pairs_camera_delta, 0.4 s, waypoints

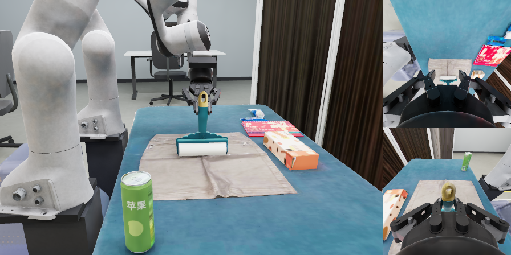R 36 -60 974, 3 82 -57, -100 -1 -7, 29. L -10 -264 1264, 4 99 -13, 100 -2 9, 63. Camera 408, 0 -95 -31

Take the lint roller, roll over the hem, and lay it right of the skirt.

R: position x=+5 y=+9 z=+7 rotation rx=-1.4 ry=+0.2 rz=-1.8 grip=-29 | L: position x=-1 y=+0 z=+0 rotation rx=+0.0 ry=+0.0 rz=-0.1 grip=+1
